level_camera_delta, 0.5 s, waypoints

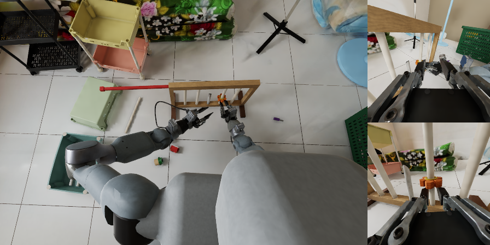R 230 1101 460, -31 15 94, 95 2 31, 22. L 134 972 342, 83 17 54, 56 -17 -81, 37. Camera 1201, 0 96 28, 100 0 0

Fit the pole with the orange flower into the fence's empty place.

R498536500484499494499 L502536528503476504499
